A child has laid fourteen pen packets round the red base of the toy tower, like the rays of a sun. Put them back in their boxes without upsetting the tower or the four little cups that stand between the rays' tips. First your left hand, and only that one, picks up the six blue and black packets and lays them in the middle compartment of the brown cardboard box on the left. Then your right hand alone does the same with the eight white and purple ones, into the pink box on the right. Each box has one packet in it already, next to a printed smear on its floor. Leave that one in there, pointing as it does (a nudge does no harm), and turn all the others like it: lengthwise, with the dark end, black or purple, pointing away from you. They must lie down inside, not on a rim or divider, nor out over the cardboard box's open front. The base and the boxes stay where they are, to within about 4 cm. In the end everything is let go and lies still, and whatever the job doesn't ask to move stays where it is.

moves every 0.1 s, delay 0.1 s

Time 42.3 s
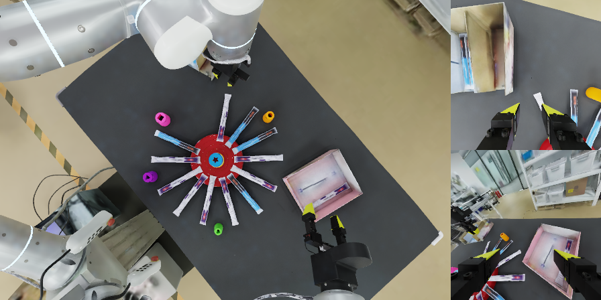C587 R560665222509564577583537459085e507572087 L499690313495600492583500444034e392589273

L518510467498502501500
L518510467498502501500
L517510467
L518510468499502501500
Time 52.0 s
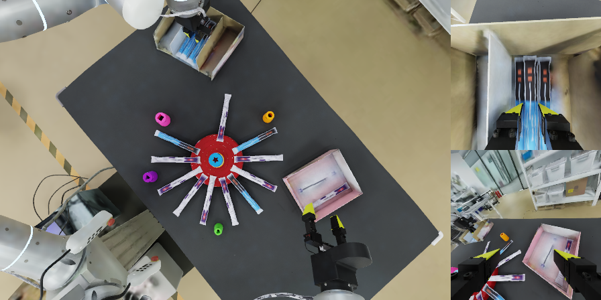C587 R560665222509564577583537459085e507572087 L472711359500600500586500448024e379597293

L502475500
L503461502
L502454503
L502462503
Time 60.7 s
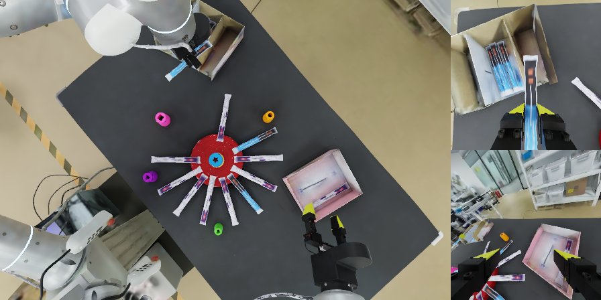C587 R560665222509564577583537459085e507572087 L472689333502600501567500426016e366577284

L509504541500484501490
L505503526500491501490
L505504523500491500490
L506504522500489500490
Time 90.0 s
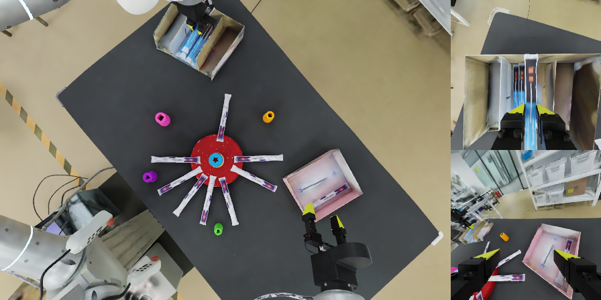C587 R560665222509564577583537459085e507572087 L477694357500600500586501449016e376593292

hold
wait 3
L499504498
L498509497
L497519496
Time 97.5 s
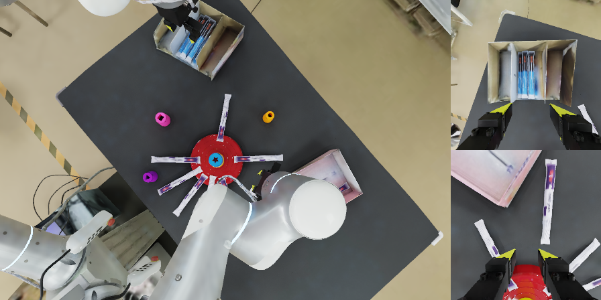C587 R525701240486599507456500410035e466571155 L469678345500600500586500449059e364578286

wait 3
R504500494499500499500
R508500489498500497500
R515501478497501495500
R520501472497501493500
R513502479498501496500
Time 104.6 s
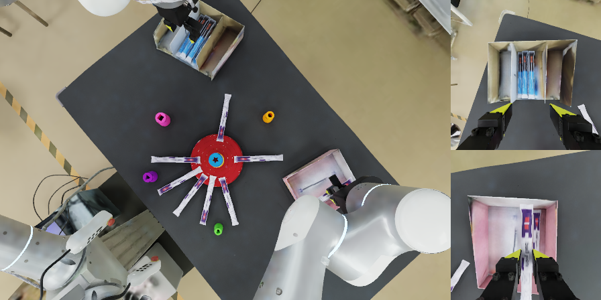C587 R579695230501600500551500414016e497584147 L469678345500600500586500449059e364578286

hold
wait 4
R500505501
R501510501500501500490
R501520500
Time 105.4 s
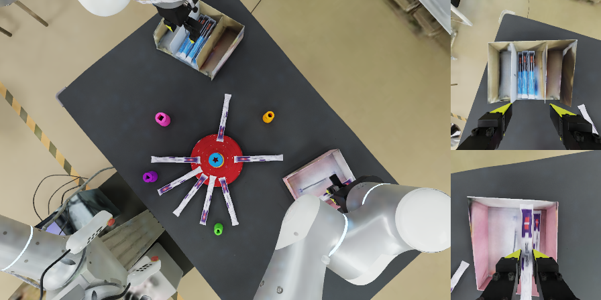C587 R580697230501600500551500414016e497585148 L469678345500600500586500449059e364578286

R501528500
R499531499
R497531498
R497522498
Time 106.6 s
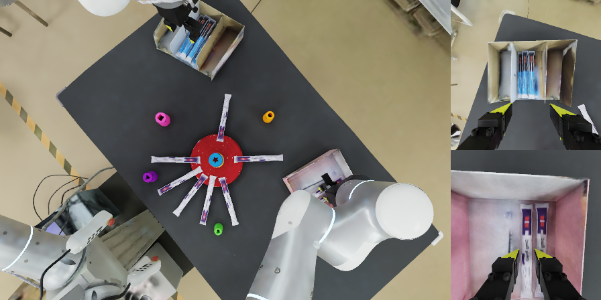C587 R579708230500600499551499414023e499589150 L469678345500600500586500449059e364578286

R502461502
R492464508502496499500
R482469514502492499500
R471481517501486499500
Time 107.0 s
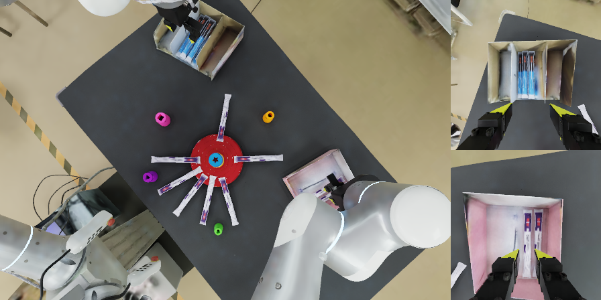C587 R577695231501600500555500416023e496584148 L469678345500600500586500449059e364578286

R466488519501482499500
R464495519501481500508
R465497517501481500508
R470499515501481500509
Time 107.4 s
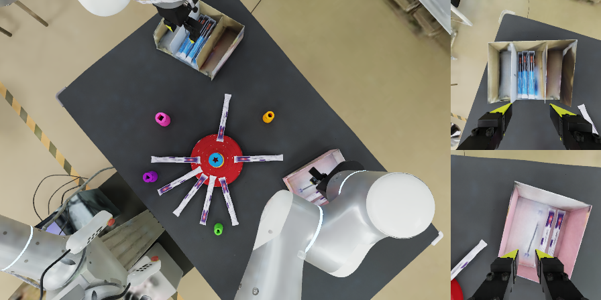C587 R565693238502600501575499434030e493580146 L469678345500600500586500449059e364578286

R474500513501481500505
R479500510501481500500
R482500508501481500500
R485501507502481500500
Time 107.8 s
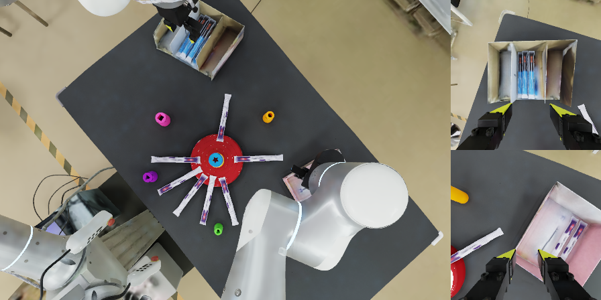C587 R557692243502600503591499458034e493579145 L469678345500600500586500449059e364578286

R487502506502482500500
R488503503501482501500
R489502504501482501500
R490502505501482501500
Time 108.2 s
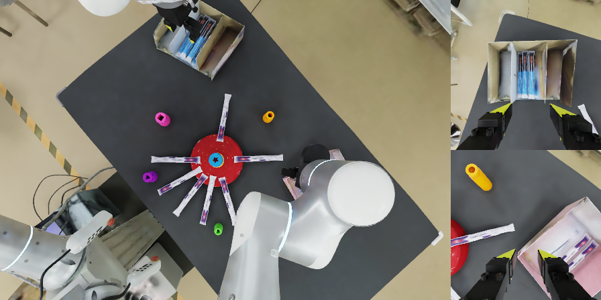C587 R553693245501600505599499485034e494579143 L469678345500600500586500449059e364578286

R489502505501482500500
R489502505502482501500
R488502504502481501500
R490503504501482501500
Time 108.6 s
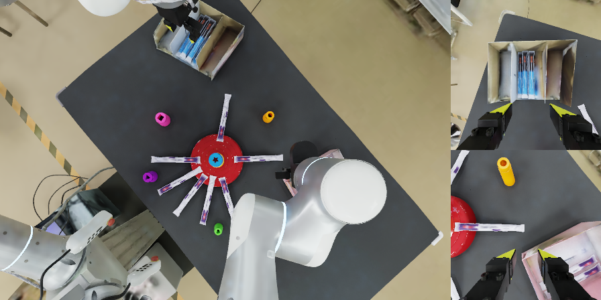C587 R549694247500600507599499513034e497580141 L469678345500600500586500449059e364578286

R489503504501482501500
R489503505501482501500
R490502505502482501500
R490502505502482501500
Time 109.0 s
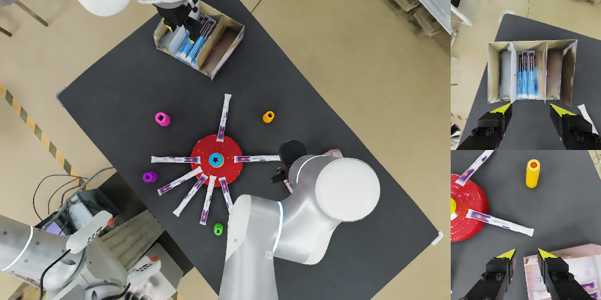C587 R545695249497600508592500540034e500581139 L469678345500600500586500449059e364578286

R490502505501482501500
R489503505501482502500
R490502506501482502500
R490503506501482501500
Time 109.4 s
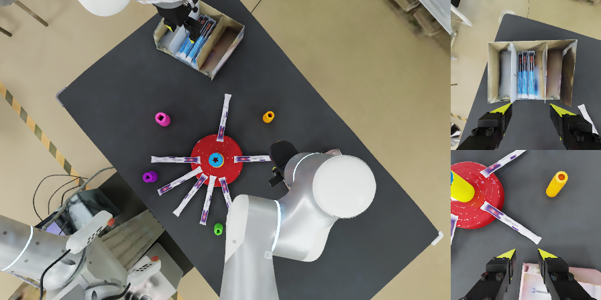C587 R542696251493600508577500564034e502583138 L469678345500600500586500449059e364578286

R490503507501482501500
R489503506501481502500
R490503506501482502500
R491503506501482501500
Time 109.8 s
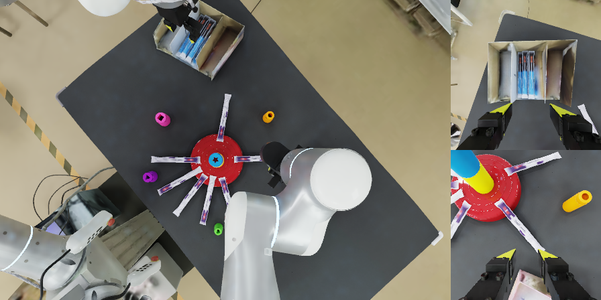C587 R538697253490599506557500582034e504586138 L469678345500600500586500449059e364578286

R490503506501482501500
R489504506501482502500
R490504506501482502500
R490504506501482502500
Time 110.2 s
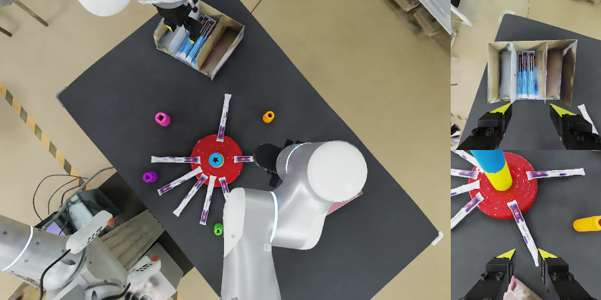C587 R535698255487599504532500595034e506589139 L469678345500600500586500449059e364578286

R490505506500482501500
R494503505500490501500
R494503505500492501500
R495503503500489501500
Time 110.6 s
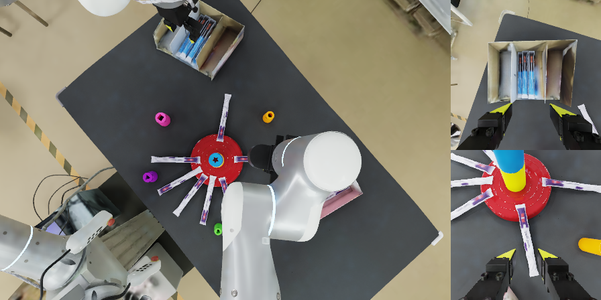C587 R532699256485599502512500599034e507592141 L469678345500600500586500449059e364578286

R495503503500489501500
R496502503500494501500
R496502503501496500500
R496503503501494500500
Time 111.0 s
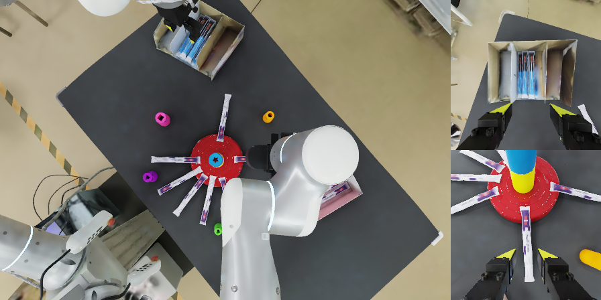C587 R530700257485599500501500600034e508593142 L469678345500600500586500449059e364578286

R494504502500493501500
R496503501499497501500
R499501501
hold
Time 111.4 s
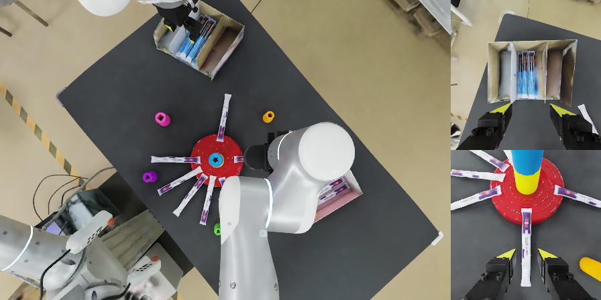C587 R529701258484599499495500600034e508594143 L469678345500600500586500449059e364578286

hold
hold
R498508500
R497516499
R496524497
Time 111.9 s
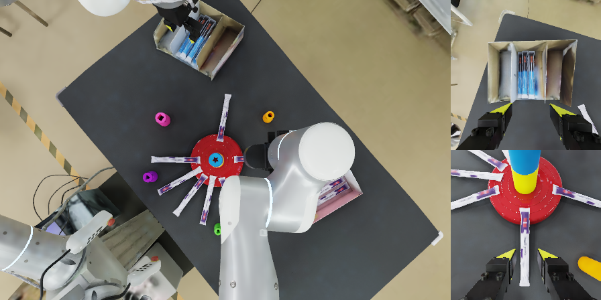C587 R529703258484599500496499600034e508595143 L469678345500600500586500449059e364578286

R496528495
R497522495
R498516496
R500508498500500499492
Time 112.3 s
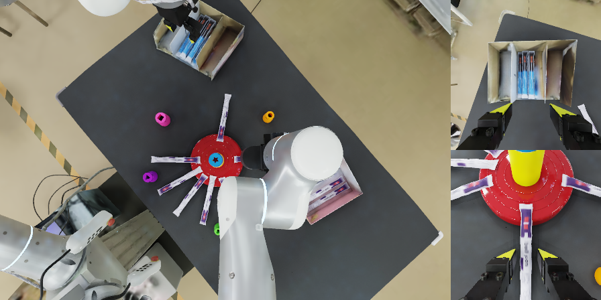C587 R527711257484599499495500600034e508597144 L469678345500600500586500449059e364578286

R500504499500500499492
R500502498500500500468
R501500499500500500472
R501498499500500500484
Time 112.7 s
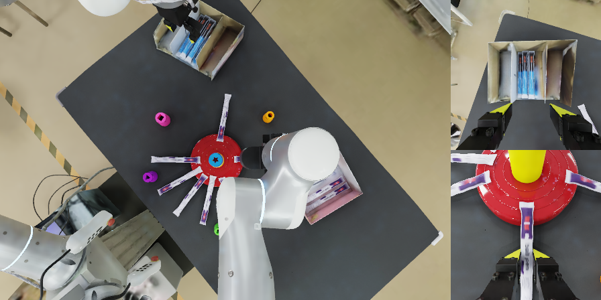C587 R527712257484599500496500600016e509597144 L469678345500600500586500449059e364578286

R501496499500500500484
R500485500500500500484
R500475500
R506461500501504500490
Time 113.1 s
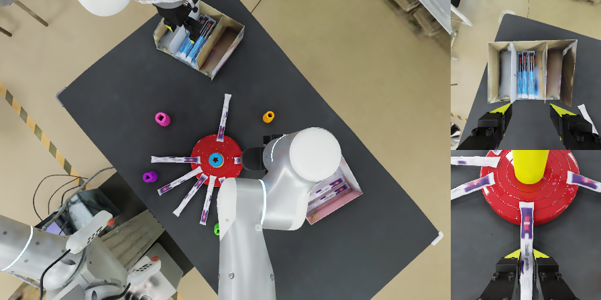C587 R527709256484599498496501600016e508596143 L469678345500600500586500449059e364578286

R513453499501508499490
R521455496502514498490
R524460494502518498490
R527473489501519498490
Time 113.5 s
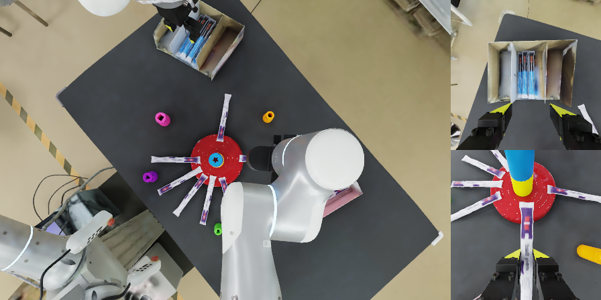C587 R533693255485599502514500599016e507590138 L469678345500600500586500449059e364578286

R528482488500519498490
R524491488499519499490
R522496490499519499490
R518499492500518499490
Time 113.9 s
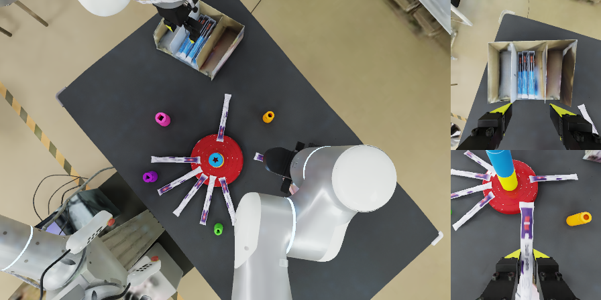C587 R542689251488599505541501591016e507586134 L469678345500600500586500449059e364578286

R515500492500518499490
R512501492499518499490
R512500493499518498490
R511500494499518498490
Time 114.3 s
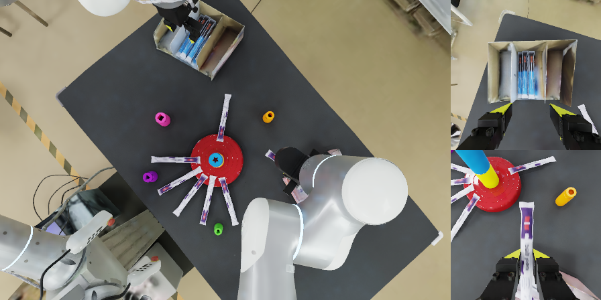C587 R548689248491599508565500576016e506585133 L469678345500600500586500449059e364578286

R511501493499518499490
R511501494499519499490
R512501494499519499490
R511501494499518499490
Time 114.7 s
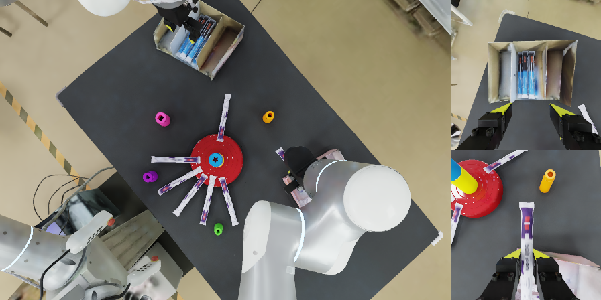C587 R552690246494599508583500555016e504583134 L469678345500600500586500449059e364578286

R512501494499518499490
R512502493499518499490
R512501494498518499490
R511502494498518500490
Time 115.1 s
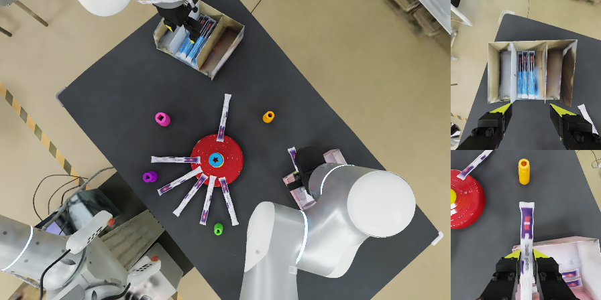C587 R556690244497600508595500531016e503582135 L469678345500600500586500449059e364578286

R511501495499519499490
R512501495499519499490
R511501495498518499490
R511502495498518500490
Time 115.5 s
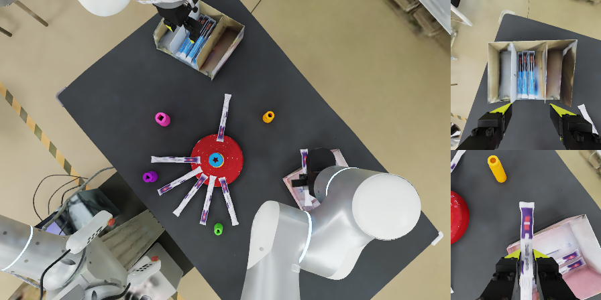C587 R560691242499600507600500503016e501581137 L469678345500600500586500449059e364578286

R512501496499518500490
R513501495499518499490
R512501495499518499490
R511501496499519500490
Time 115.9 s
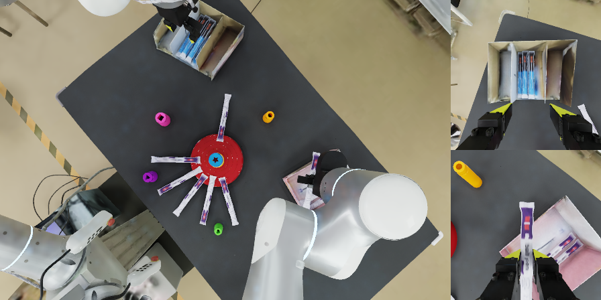C587 R564692240501600505597501476016e499581140 L469678345500600500586500449059e364578286

R512501496499519500490
R513501496499518500490
R512501495498518500490
R512501496498518500490
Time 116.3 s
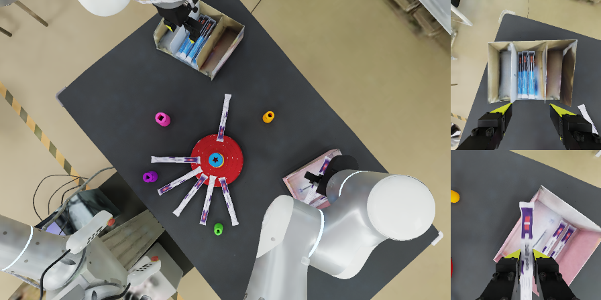C587 R568693238501600503586501450016e498582143 L469678345500600500586500449059e364578286

R512501497499518500490
R512502497499519500490
R512503496499518500490
R508502498500510499490
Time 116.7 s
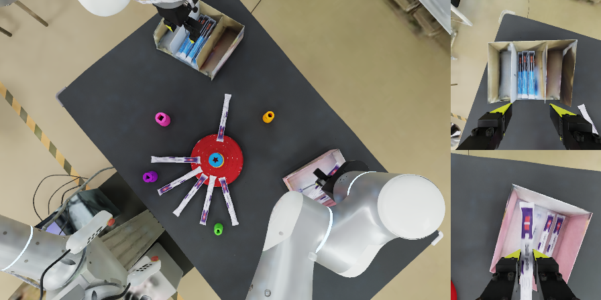C587 R572694236500600501570501428016e498584145 L469678345500600500586500449059e364578286

R507502498500509500490
R505502497499511500490
R506502498499510500490
R505502498499507500490
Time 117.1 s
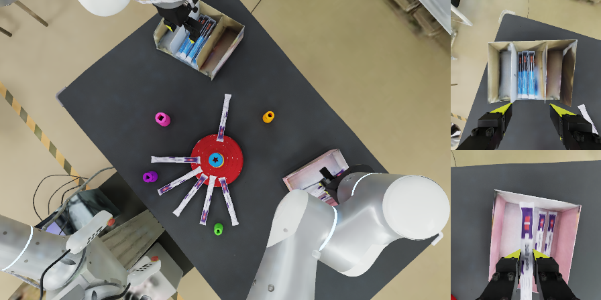C587 R575695235501600501559500419016e497585147 L469678345500600500586500449059e364578286

R505502499500506500490
R506503498500506500490
R506504497500506500490
R504502498500504500490
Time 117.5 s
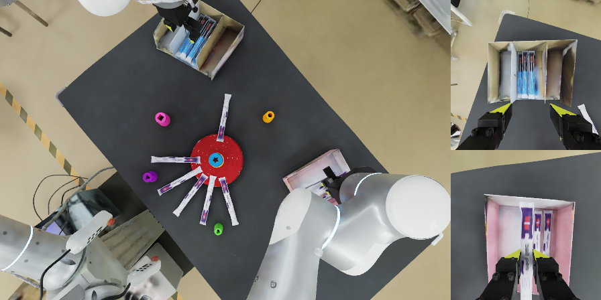C587 R576696235501600500552500415016e497586148 L469678345500600500586500449059e364578286

R502501499
hold
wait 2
R501505499
R502509499
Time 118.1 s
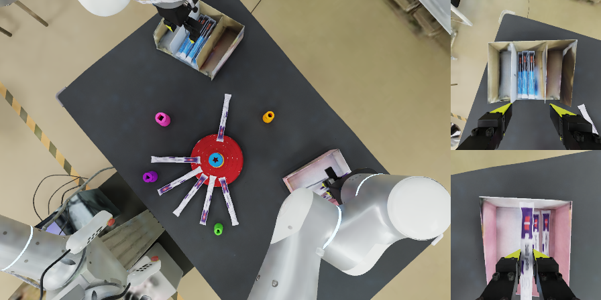C587 R577696235501600501551500414016e498587149 L469678345500600500586500449059e364578286

R501519499
R500527499
R499530498
R498530497
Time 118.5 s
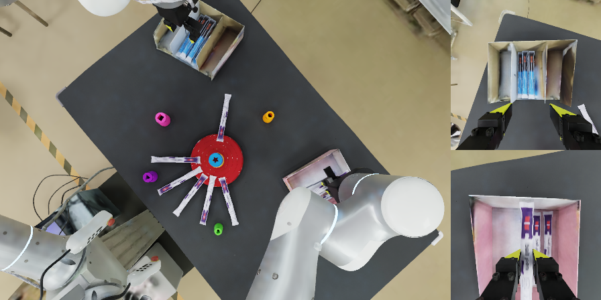C587 R578704235501600501550500414016e499589150 L469678345500600500586500449059e364578286

R497522499
R497515499
R498508501500499501514
R498504501500499501507
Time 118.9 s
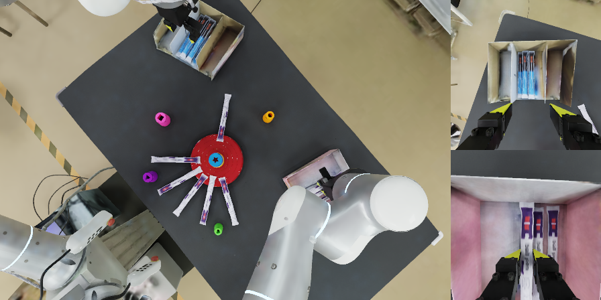C587 R578710234500600500551500414017e500592152 L469678345500600500586500449059e364578286

R499499501500500500505
R499496501
R499487501
R499479500
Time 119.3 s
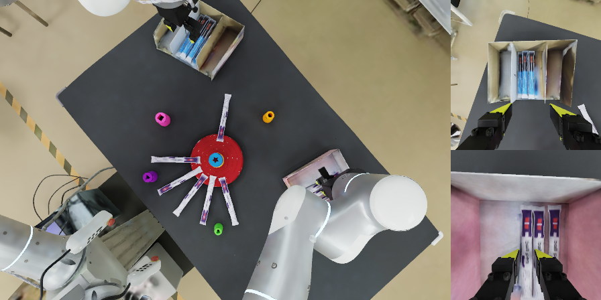C587 R577710234500600500551500414023e500592151 L469678345500600500586500449059e364578286

R500468501
R501461502
R490463501501496499500
R479468499502492498500
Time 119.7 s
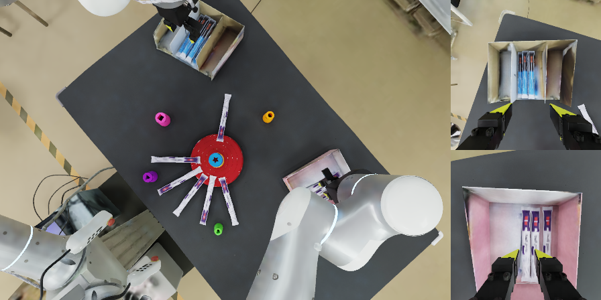C587 R576698234500600500552500414023e497586148 L469678345500600500586500449059e364578286

R467480495501486499500
R462489492501482499500
R460496491501482499508
R457499491501481499508
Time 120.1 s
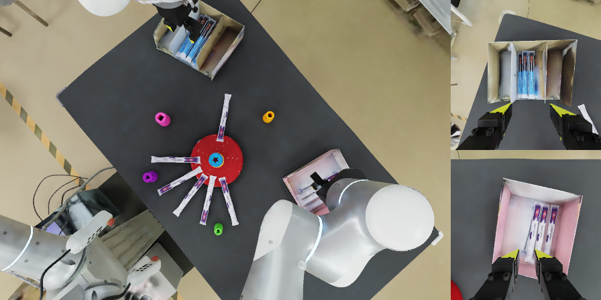C587 R565693232503600503569500428026e493577141 L469678345500600500586500449059e364578286

R457501491501481500509
R457502490501481500500
R459502490501481500500
R458503491501481500500
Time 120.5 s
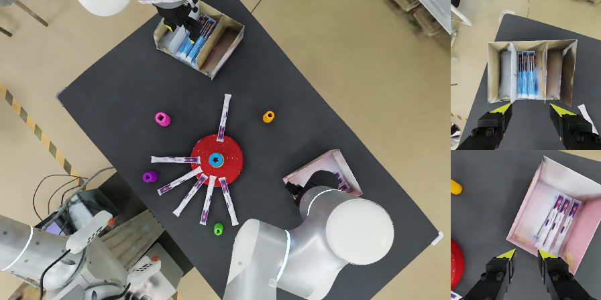C587 R551693229503600506586500449034e491570133 L469678345500600500586500449059e364578286

R458504492502481500500
R458504491502481500500
R458505490501481500500
R459505490501481500500
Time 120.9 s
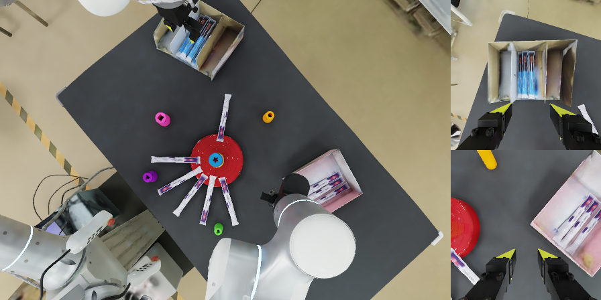C587 R537695227503600509596500473034e490566127 L469678345500600500586500449059e364578286

R459504491502481500500
R459504491502481500500
R459505490502481501500
R459505491502481501500
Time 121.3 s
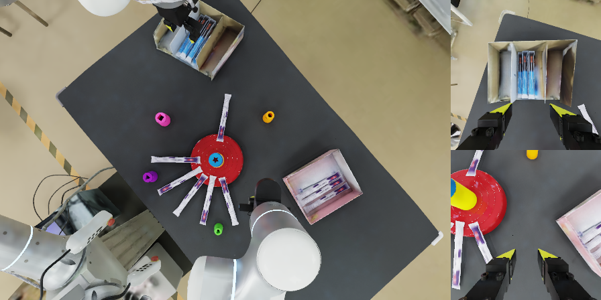C587 R522697224500599513600500500034e489564121 L469678345500600500586500449059e364578286

R474503494501489501500
R477503494501489501500
R478502496502485500500
R480503495501489500500
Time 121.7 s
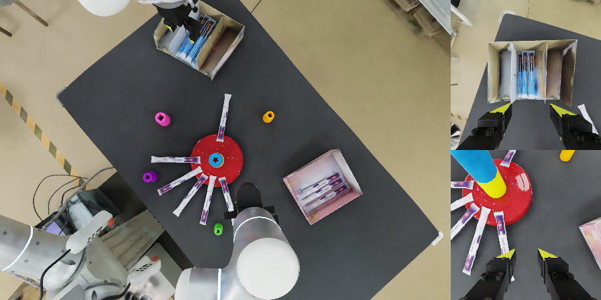C587 R513698222497599515598500519034e490563118 L469678345500600500586500449059e364578286

R483504495500492501500
R485504497501493501500
R486503498501494500500
R488504497500496500500
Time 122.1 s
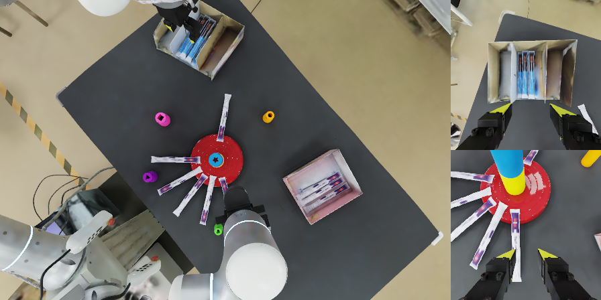C587 R508700221496599515596500528034e491563116 L469678345500600500586500449059e364578286

R490503498
R491502499
R492502499
R493502499
